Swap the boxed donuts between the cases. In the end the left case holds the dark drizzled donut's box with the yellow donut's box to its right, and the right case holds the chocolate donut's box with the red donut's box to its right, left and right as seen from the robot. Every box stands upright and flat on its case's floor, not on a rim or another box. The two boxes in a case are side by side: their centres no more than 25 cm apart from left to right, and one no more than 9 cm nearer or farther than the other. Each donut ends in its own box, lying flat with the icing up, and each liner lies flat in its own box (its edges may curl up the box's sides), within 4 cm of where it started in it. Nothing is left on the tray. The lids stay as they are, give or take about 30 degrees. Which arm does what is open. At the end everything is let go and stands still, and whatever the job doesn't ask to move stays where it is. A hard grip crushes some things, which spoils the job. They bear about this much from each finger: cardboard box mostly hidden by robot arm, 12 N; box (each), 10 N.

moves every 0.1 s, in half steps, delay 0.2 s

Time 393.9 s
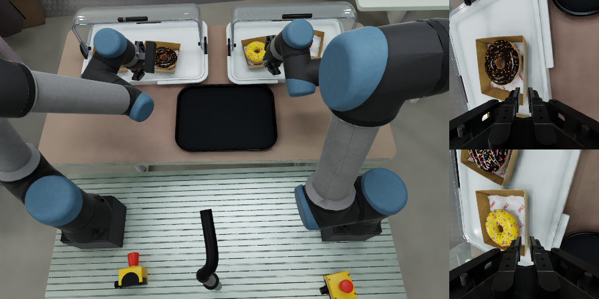C566 R534725436482588543517546413014 L427725432505588547490547412013

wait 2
R499506506 L501506507
R500514513 L503514512
R500520518 L503520517
R500520518503500499500 L502520514
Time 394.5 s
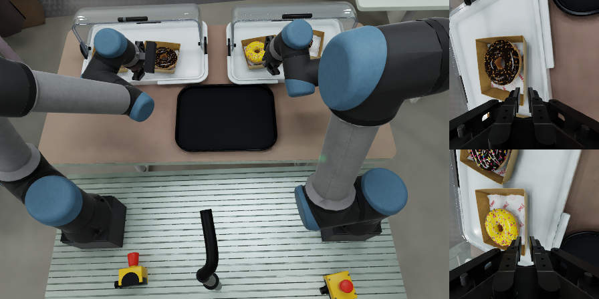C566 R534726437482588544517546413014 L427726433505588547490547412013

R501520516 L500520513
R501520516 L501522512
R500522513 L501522512
R498522513 L502524510
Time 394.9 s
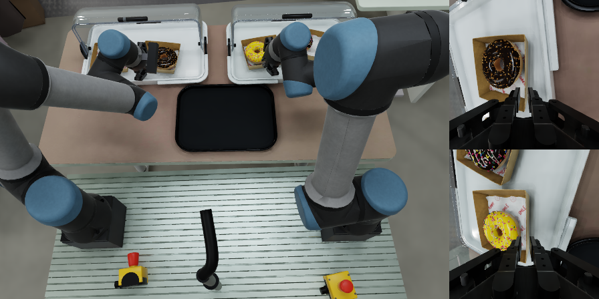C566 R534730439483588544518547413014 L428730435505588547490547412013

R499522511 L500522509
R499522511 L500524509
R498520508 L500520509
R498518508 L501518507
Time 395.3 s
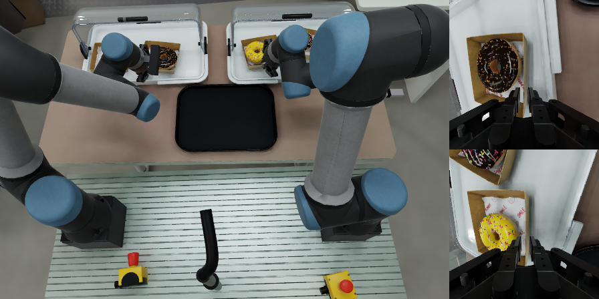C566 R534734441483588544518547413014 L428734437505588547490547412013

R498514508 L500514504
R499512506 L500512504
R500504504 L498506504
hold
